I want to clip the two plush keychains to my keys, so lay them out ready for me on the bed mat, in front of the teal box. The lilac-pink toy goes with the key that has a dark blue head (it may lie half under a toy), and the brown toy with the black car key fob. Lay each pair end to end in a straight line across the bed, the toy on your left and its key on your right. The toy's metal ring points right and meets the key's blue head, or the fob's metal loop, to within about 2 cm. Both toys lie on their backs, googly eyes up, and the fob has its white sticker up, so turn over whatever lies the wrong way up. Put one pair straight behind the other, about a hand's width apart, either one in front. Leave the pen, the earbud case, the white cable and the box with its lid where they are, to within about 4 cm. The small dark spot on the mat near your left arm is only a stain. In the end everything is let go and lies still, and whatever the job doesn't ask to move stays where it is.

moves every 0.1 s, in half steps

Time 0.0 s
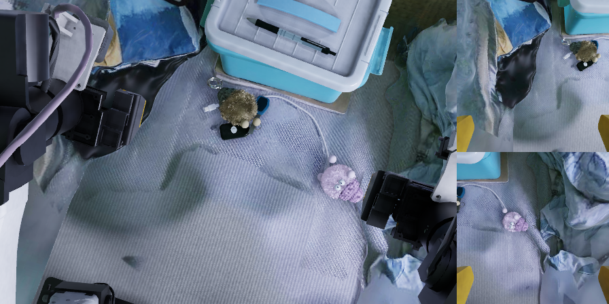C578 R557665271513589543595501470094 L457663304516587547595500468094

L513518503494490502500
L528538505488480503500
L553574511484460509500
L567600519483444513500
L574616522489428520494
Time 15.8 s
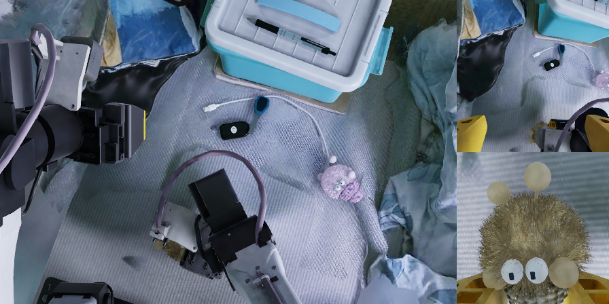C578 R484736261464593500535513593035 L461665299532584544594477477074

R500504516502508491500 L459480555517522562500
R499496519505506495500 L471490531509512541500
R498496517505504495500 L482492517507506525500
R498494517507504494500 L490496509502504516500
R499494519507504494500 L496498507501502510500
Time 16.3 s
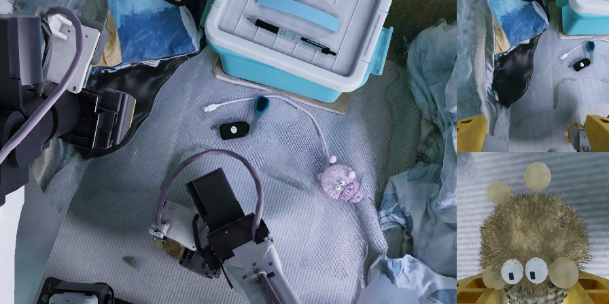C578 R484736261465594500537513592035 L456663303518587546595497469074

R500496515505502495500 L500498508502502508500
R501498510 L500498508502502506500
R499500504 L500498506
L500498506
hold
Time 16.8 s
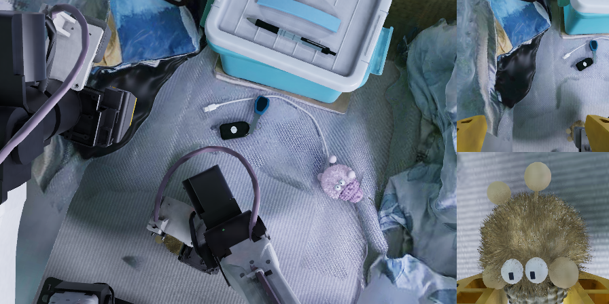C578 R484736263467595503538511592035 L457663304516587546595499468074

hold
hold
hold
R500498500501500502529 L475500500500490500500
R500498500501500502529 L451500503500480500500
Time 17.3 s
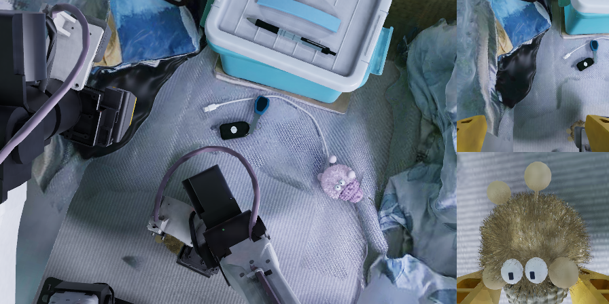C578 R484736263467595503538510592055 L455663304516587547595499470074

R508476498507500504516 L418498503500466500500
R516452498515500508500 L395500501500456500500
R527420499522502513500 L409500500500462500500
R536408496526504514500 L429500498500470500500
R533438514507532504500 L460500498499482498500
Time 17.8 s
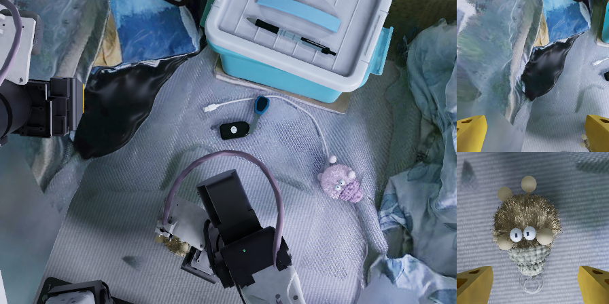C578 R488723264463592515541501591063 L439663305504587549600500492074

R523470531487560497500 L477500498499490498500
R520496553470590489505 L487500499499494498500
R523502564467610484505 L491500498
R526504567470622481500 L491500498
R527504569476628480500 L491500498
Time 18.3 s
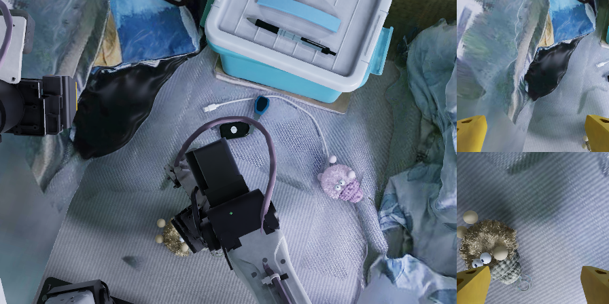C578 R490721276480597515583509555067 L437663305502587549600500494074

R525502570484632479500 L493500498
R526502572492632477500
R527500571500634477500
R530500573506632476500
R530500573514632475500
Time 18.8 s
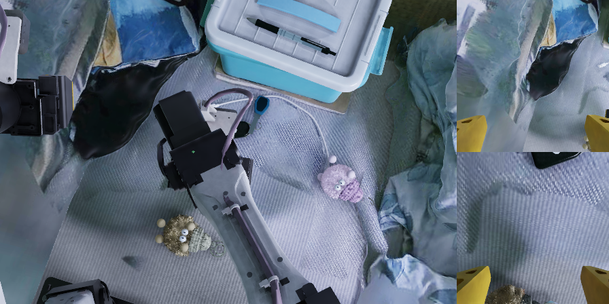C578 R492721290506599514598497479067 L437663305502587549600500495074

R530502575522630475500
R530512573532628473500
R532520574538626471500
R532530566540616473500
R533534562543604474500
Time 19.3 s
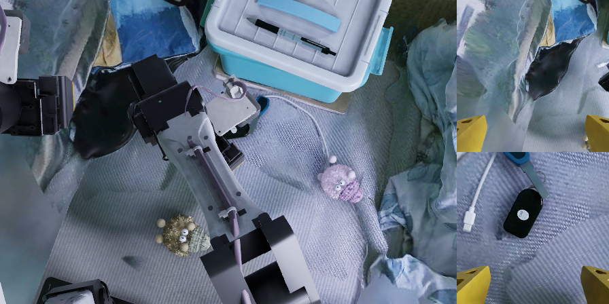C578 R494726305531594515556494418067 L437663305503587549600500495074

R531524546538582479500
R526516534532562481500
R521504517523538486500
R517498510513522488500
R515498502508510490500
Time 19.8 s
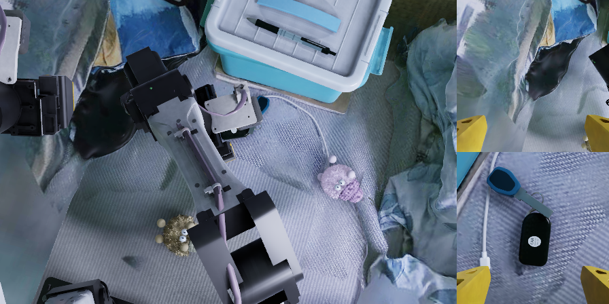C578 R496729311542589517528505404067 L437663305503587549600500495074

R515500500504506491500
R514502498502502491500
R512502499502502491500
R512502497500500492500
R509504495498500494500
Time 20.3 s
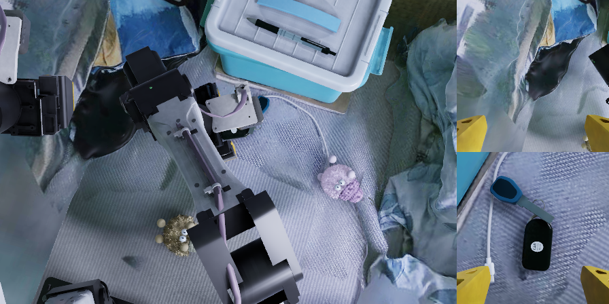C578 R497728312544588518526507404067 L437663305503587549600500495074

R507506496
R505506495
R503506495
R503504495
R501504496
R501502496
hold
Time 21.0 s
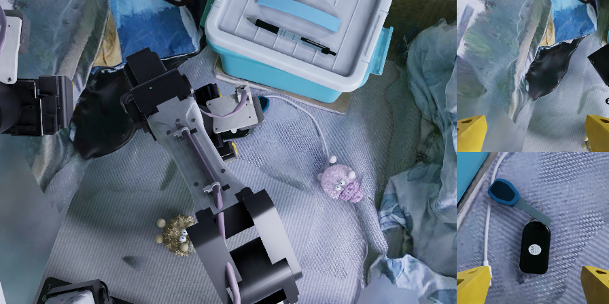C578 R498729311545587518526506404067 L437663305503587549600500495074

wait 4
R501514502498498499500
R500528506495496497500
R506542509493496498500
R513546511493496498500
R516536512495498497500
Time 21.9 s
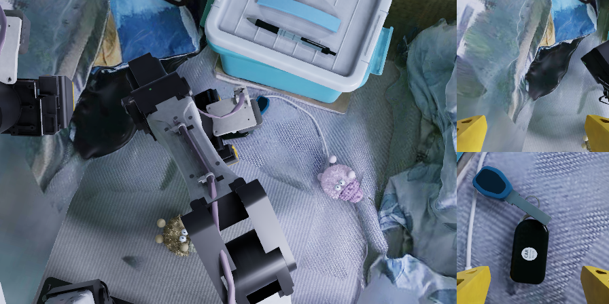C578 R498736310547587514528500404067 L437663305503587549600500495074

R518528512
R516516512498500499493
R514506513500500500493
R507500512502498501486
R506498513502498501486
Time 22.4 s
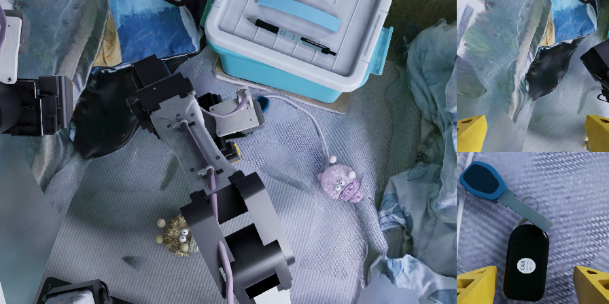C578 R499739311548587512528497404053 L437663305503587549600500495074

R505498511502500501486
R505496511502500501486
R505496511502500501486
R503496510502500501486
R500496506502500501486
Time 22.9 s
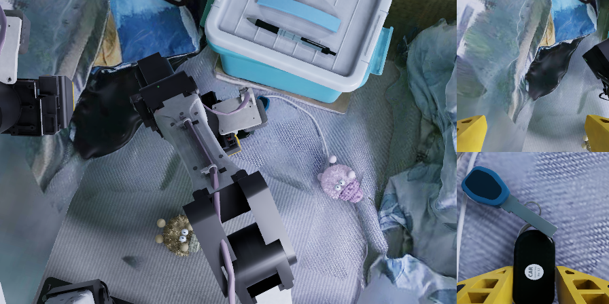C578 R500739311548587512528497404028 L437663305503587549600500495074

R497496505502500501486
R497496505502500501486
R497496505502500501493
R497496503502500499493
R497496503502500499493
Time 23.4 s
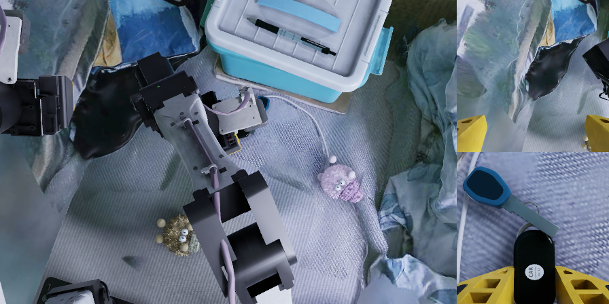C578 R500739312548587512528498404026 L437663305503587549600500495074

R497496503
R497496503
R499496502
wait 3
R491492484
R481486468
R478468448
R475450430
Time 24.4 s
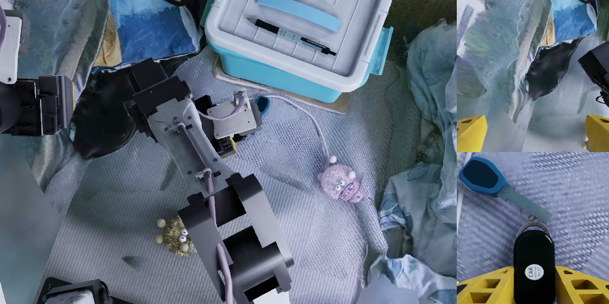C578 R498738308549586512529497404027 L437663305503587549600500495074

R487440423488484509490
R498442424476466517490
R510462421457438526490
R515482417447416533490
R519496416446400537490
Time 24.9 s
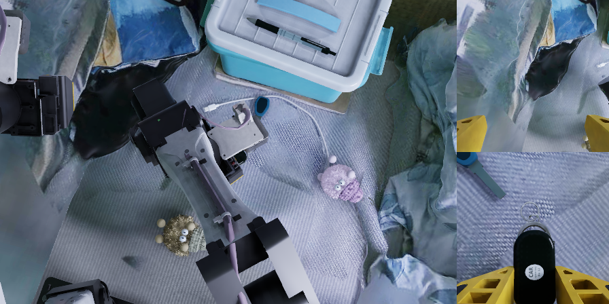C578 R499730295536593509555487418026 L437663305503587549600500495074

R515498415451390542490
R508498415462382543490
R504498416471378545490
R504498416481374544490
R503500418491372544490
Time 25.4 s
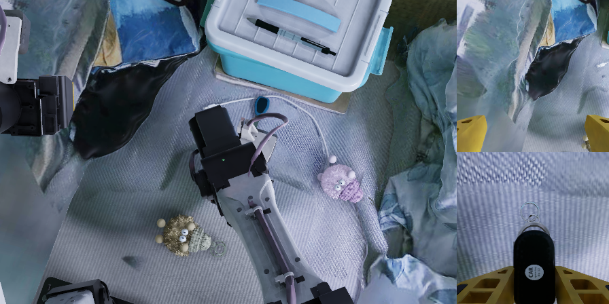C578 R505729281508599507596494473026 L437663305503587549600500495074

R501500419503370541490
R497500418513368540490
R495500419522366536490
R493502421532366535490
R492506423541368530490
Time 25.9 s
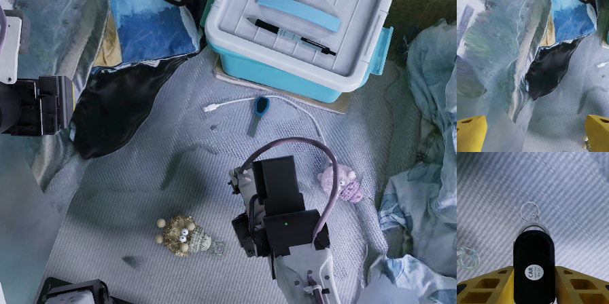C578 R510729269485598514592509539026 L437663305503587549600500495074

R490508424548370526490
R485508429553380521490
R483508438557390518490
R477518454540414518490
R472528466522436519490
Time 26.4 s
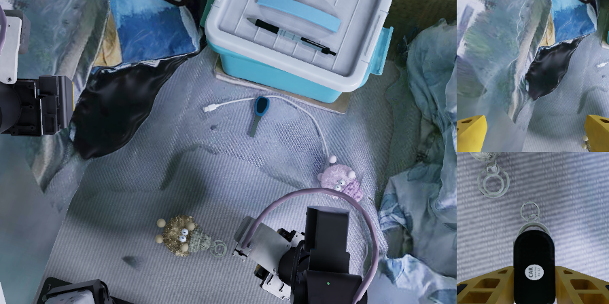C578 R514732258465590525547494588026 L437663305503587549600500495074

R469538475501458518490
R470542475487474520490
R473530478488486518490
R475512484494492518490
R477500490500494516490
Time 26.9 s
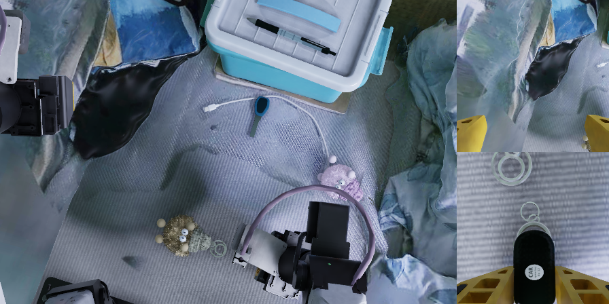C578 R513738257460590516536499593026 L437663305503587549600500495074

R478498487500496516490
R478498487500496516490
R478498487500496516490
R480498487500498515490
R485498490501498510490
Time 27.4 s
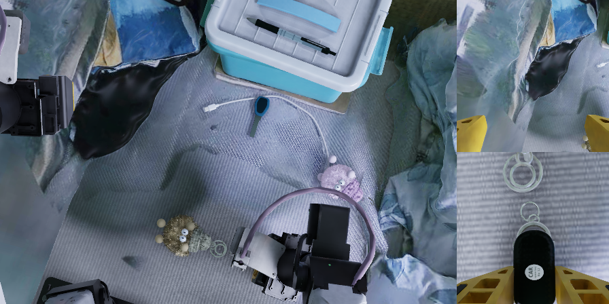C578 R511738255455588515534501594026 L437663305503587549600500495074

R491498496500500506490
R496496499
hold
hold
hold
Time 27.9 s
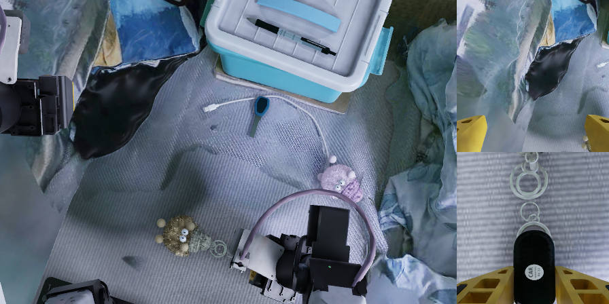C578 R510738255453587515534502594026 L437663305503587549600500495074

hold
hold
R500502500500500500540
R500502500500500500540
R500502500499500498525
hold
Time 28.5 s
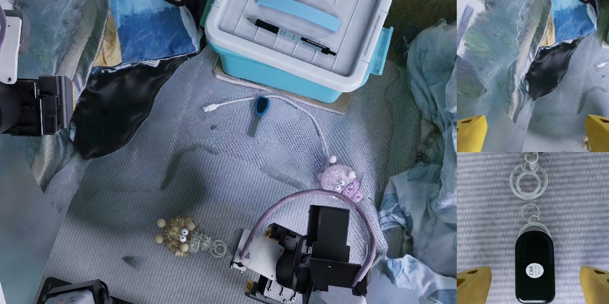C578 R510738255453587515534502594066 L437663305503587549600500495074

hold
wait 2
R508478500514500496500
R514454498526500495500
R535428513530506490510
R550418526527510486510
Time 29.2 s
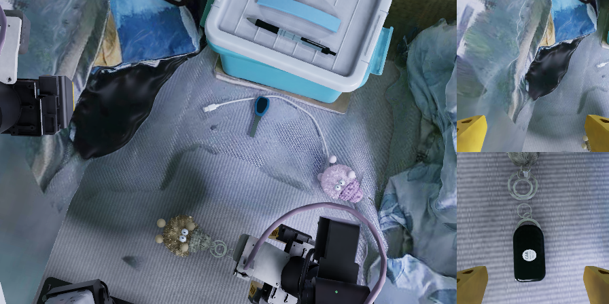C578 R513731255456586527538491592073 L437663305503587549600500495074

R579428562518520481510
R604436594514526474506
R621462604505534472500
R627486604499538471500
R618502593497538472500
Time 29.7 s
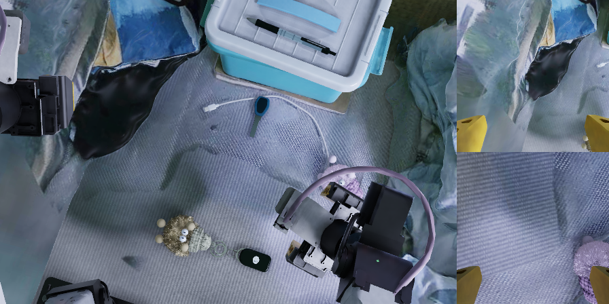C578 R530723271472588538551480583081 L437663305503587549600500495074

R609508583497538474500
R584510560497532480500
R568510544496526485500
R545500527497518490500
R530494519500512494500
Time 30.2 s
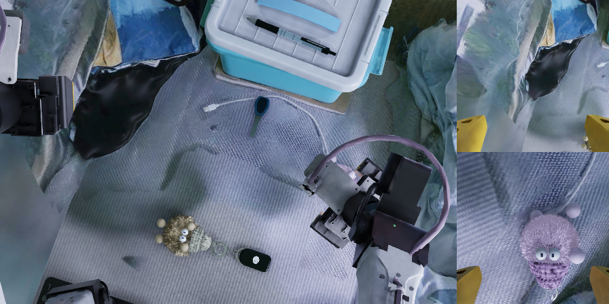C578 R544726282489591539563476574081 L437663305503587549600500495074

R521490515501506496500
R519490516503504495500
R517490516503504495500
R516490514501504496500
R513492511
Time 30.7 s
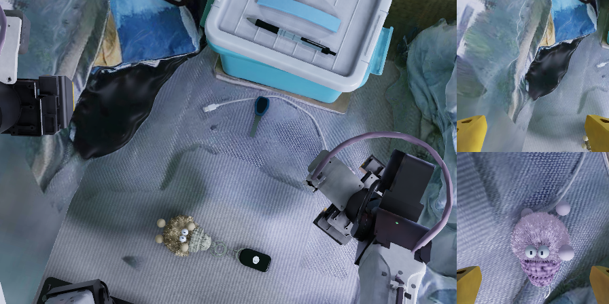C578 R546725283491591540564474573081 L437663305503587549600500495074

R508496506
hold
hold
hold
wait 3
R497516505496498501500
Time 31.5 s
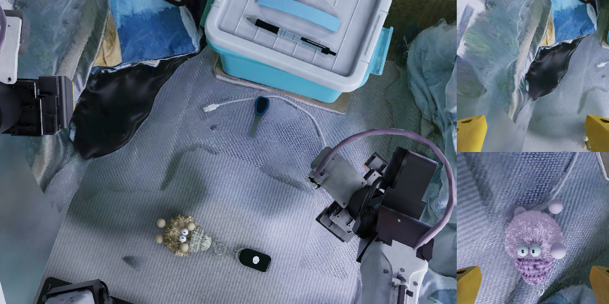C578 R547725284492591540564474572081 L437663305503587549600500495074

R495532514495498503500
R491550521491496505500
R490552525491496505500
R488546526492496502500
R488538524494496502500
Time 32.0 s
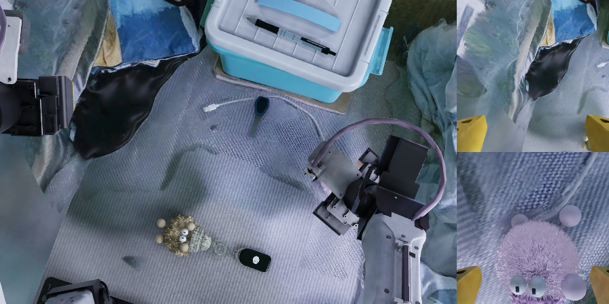C578 R546735287489594533564482574081 L437663305503587549600500495074

R493522519498496501494
R495510512500498500494
R496500507502498499487
R496498507504498499487
R494498508504498499487
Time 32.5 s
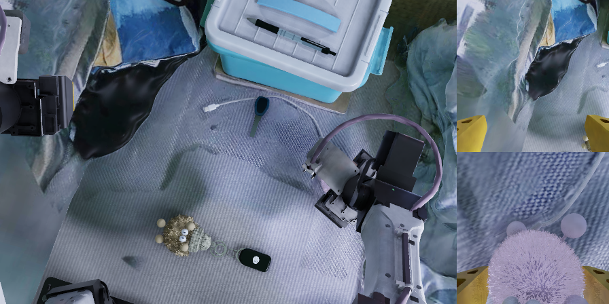C578 R546737288488594532564483575063 L437663305503587549600500495074

R493500506504498499487
R494500502502498499487
R496502499500498500487
R497502497500498500487
R497502497500498500487
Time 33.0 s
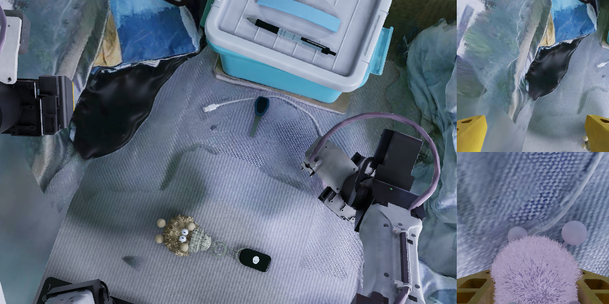C578 R546737289488594533564482575039 L437663305503587549600500495074

R497502497500498500487
R497502497498500501487
R497502497498500501487
R499502496498500501494
R499502496498500501494
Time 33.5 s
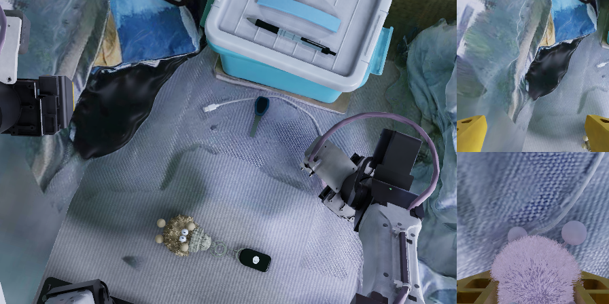C578 R546737289488594533564482575036 L437663305503587549600500495074

R499502496500500500494
R499502496500500500504
R499502496
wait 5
R500476500506500498500
R498454501511500495500
R462448504509490502500
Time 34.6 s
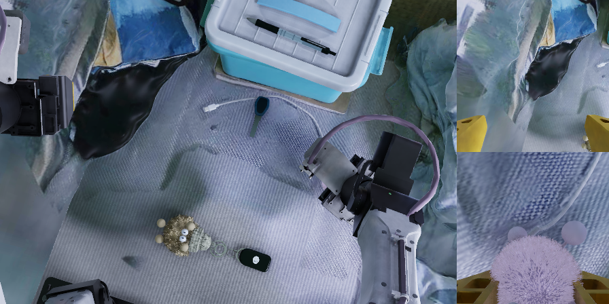C578 R545734289489593535563479575036 L437663305503587549600500495074

R423456506500482508500
R380476509490474515500
R360478519485472521500
R349476530483472523500
R346484527480472524500
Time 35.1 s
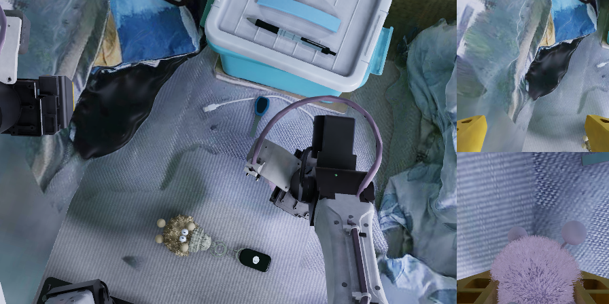C578 R522731288477595523547490588036 L437663305503587549600500495074

R342490522475474521500
R342490520472476520500
R355490522476480517500
R371492520477482514500
R412504518480490510500
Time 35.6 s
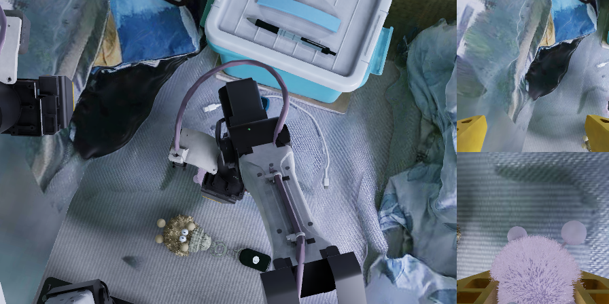C578 R491731290467594497526512596036 L437663305503587549600500495074

R442518516484496509500
R470530512485502506500
R484534509486502504500
R486520508491502505500
R486506510495502505500
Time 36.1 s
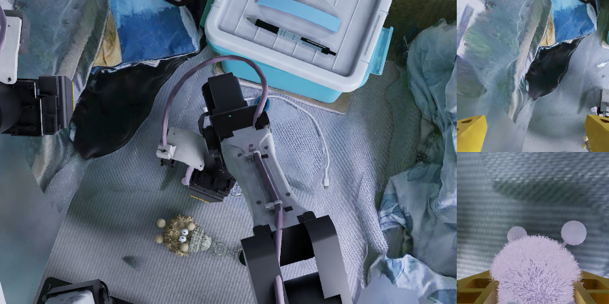C578 R487737290467594489525520595036 L437663305503587549600500495074

R485496512
R485496512
R485496512
R485498512
R489498507
R494500502
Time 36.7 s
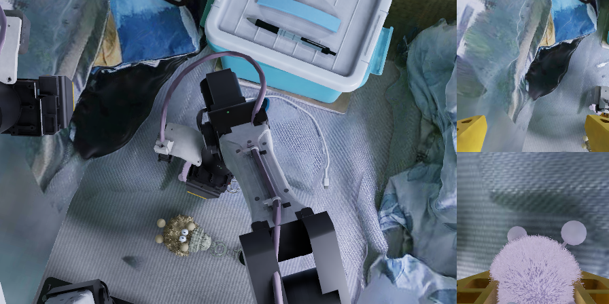C578 R486736291465593489526521594036 L437663305503587549600500495074

hold
hold
hold
hold
R500500500500500500540
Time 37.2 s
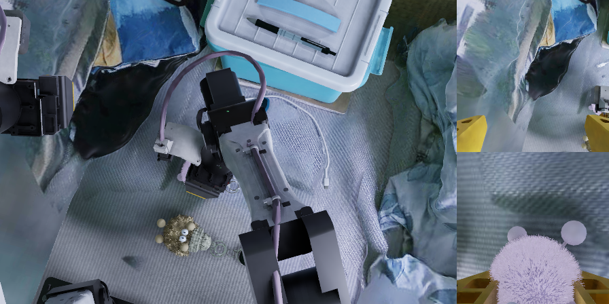C578 R485736291465593488526522594045 L437663305503587549600500495074

R500500500502500499540
R500500500500500500527
R500500500499500498507
hold
hold
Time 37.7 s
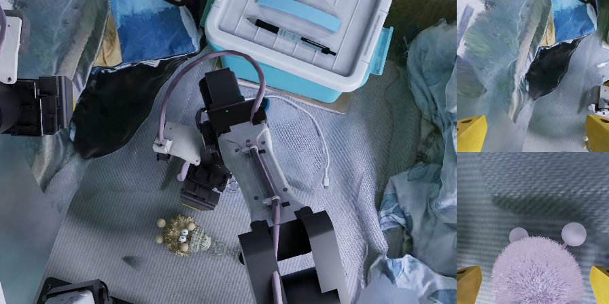C578 R485736291465593488526522594081 L437663305503587549600500495074

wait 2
R511478503506500500500
R520456507511500503500
R533420514521502503500
R541388522530504502500
R550382540541530489494
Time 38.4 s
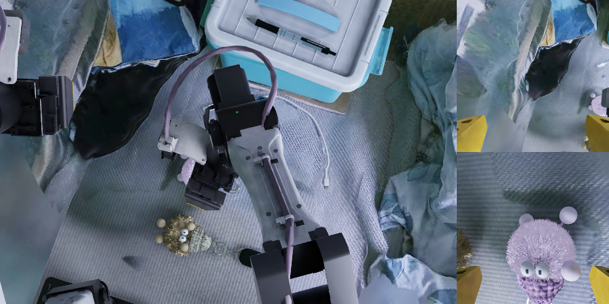C578 R488727292464593494528517594080 L437663305503587549600500495074

R554394554545554474494
R556426555544580470489
R564454553542598472492
R567484540541608483500
R571498533541612491500
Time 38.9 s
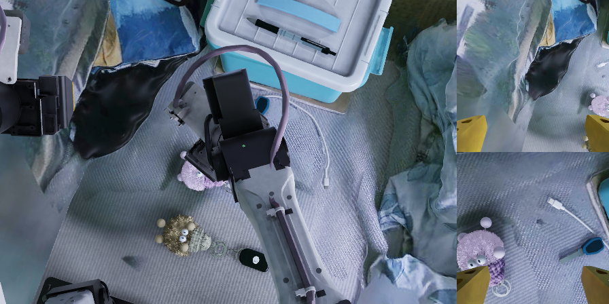C578 R495715305483591538569484571068 L437663305503587549600500495074

R573500532546616502500
R573494534553616511500
R575516532558612522500
R576540527561610527500
R574574513551598530500
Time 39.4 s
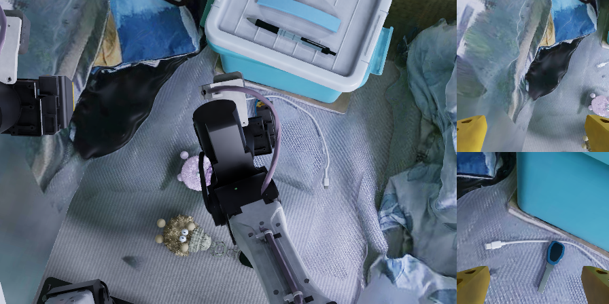C578 R502718316507566575598483506068 L437663305503587549600500495074

R570604506543586530500
R562604494529568523500
R554582485519552516500
R540538485513536509500
R529512486509524502500
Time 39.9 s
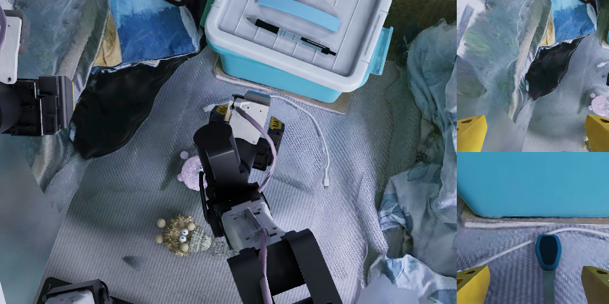C578 R508733319523555580596500472068 L437663305503587549600500495074

R523502486506516498500
R521502486503512497500
R521504486501510496500
R521504484500508494500
R517502487501506496500
